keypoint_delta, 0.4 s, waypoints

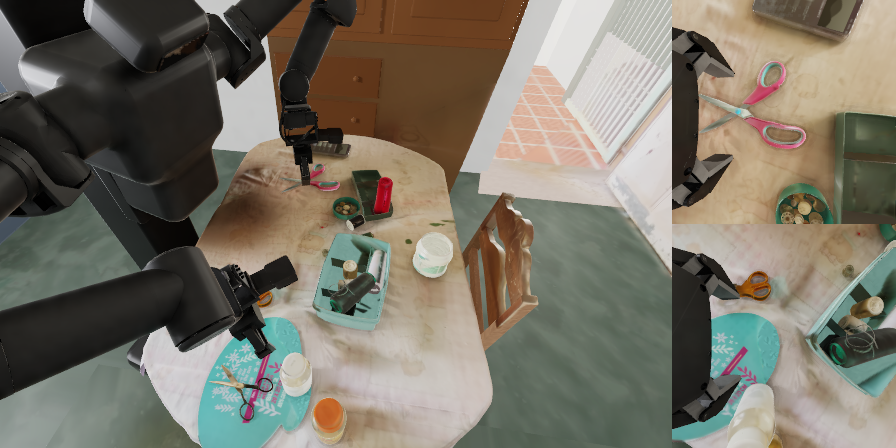R -150 650 304, 21 97 12, 48 0 -88, 107. L -100 667 845, 0 100 0, 19 0 -98, 106. Camera 695, 1 73 69, 100 -1 0

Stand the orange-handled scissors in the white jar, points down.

R506526616427507456472506487 L500500500501500496500500505
